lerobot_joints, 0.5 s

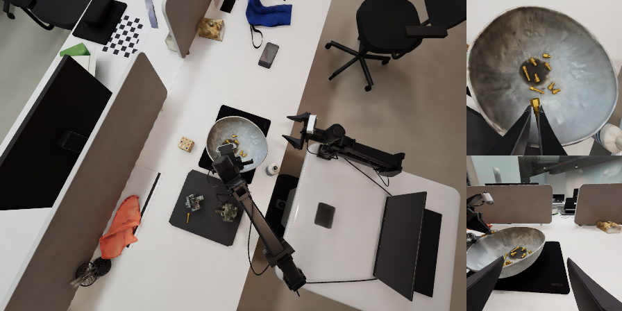R joints -2 1 1 2 -5 1, 247 -297 174, 100 5 1, 5 -100 -2, 88. L joints -38 135 135 -58 19 12, 426 -87 141, 18 -56 -81, -83 -53 18, 11. Camera 378 61 967, 6 -19 -98, -94 -34 1
{"right_j1.pos": -2.2, "right_j2.pos": 0.7, "right_j3.pos": 1.3, "right_j4.pos": 1.8, "right_j5.pos": -4.5, "right_j6.pos": 0.8, "right_grip.pos": 100, "left_j1.pos": -37.6, "left_j2.pos": 134.8, "left_j3.pos": 134.6, "left_j4.pos": -57.8, "left_j5.pos": 18.6, "left_j6.pos": 12.5, "left_grip.pos": 13}

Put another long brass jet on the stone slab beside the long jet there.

{"right_j1.pos": -2.2, "right_j2.pos": 0.7, "right_j3.pos": 1.3, "right_j4.pos": 1.8, "right_j5.pos": -4.5, "right_j6.pos": 0.8, "right_grip.pos": 100, "left_j1.pos": -28.9, "left_j2.pos": 127.6, "left_j3.pos": 126.8, "left_j4.pos": -59.1, "left_j5.pos": 22.8, "left_j6.pos": 25.3, "left_grip.pos": 0}
